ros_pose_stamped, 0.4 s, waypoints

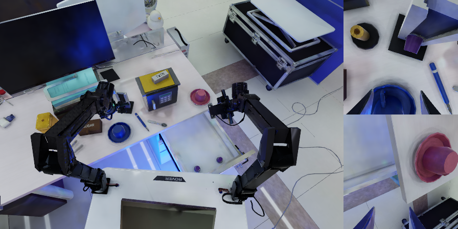R 397 -238 92, 40 24 -88, 83 30 46, 37. L 334 284 103, 36 0 -93, 28 -95 11, 54. Camera -105 -2 873, 50 1 -87, 6 -100 2
right_pose: {position: {x: 0.3969, y: -0.2381, z: 0.0918}, orientation: {x: 0.550, y: 0.799, z: 0.221, w: 0.101}}
right_gripper: {position: 0.0375}
left_pose: {position: {x: 0.3337, y: 0.2836, z: 0.1028}, orientation: {x: 0.971, y: 0.152, z: 0.183, w: 0.027}}
left_gripper: {position: 0.0541}

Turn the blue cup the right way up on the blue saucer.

right_pose: {position: {x: 0.3971, y: -0.2381, z: 0.0917}, orientation: {x: 0.550, y: 0.799, z: 0.221, w: 0.100}}
right_gripper: {position: 0.0363}
left_pose: {position: {x: 0.2907, y: 0.2912, z: 0.0939}, orientation: {x: 0.951, y: 0.285, z: -0.093, w: 0.070}}
left_gripper: {position: 0.0703}
